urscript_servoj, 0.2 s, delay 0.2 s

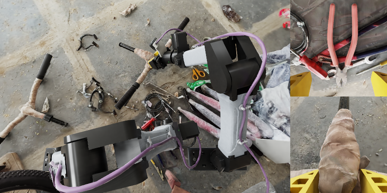R joints 16 142 77 12 -35 -27, 466 -40 123, 32 69 -65, 84 -52 -14, 43. L joints -77 127 68 -30 0 10, 85 -79 114, 0 -1 -100, -100 -7 0, 67. Camera 84 0 799, 26 0 -97, 0 -100 0
servoj([0.2728, 2.4719, 1.3402, 0.2047, -0.6122, -0.4664]) # right
rq_move(138) # right
servoj([-1.3354, 2.2164, 1.1876, -0.5277, 0.0011, 0.1738]) # left
rq_move(71) # left

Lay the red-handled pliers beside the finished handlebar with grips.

servoj([0.2737, 2.4658, 1.3433, 0.2315, -0.6108, -0.4664]) # right
rq_move(255) # right
servoj([-1.3333, 2.2164, 1.1790, -0.5275, -0.0007, 0.1764]) # left
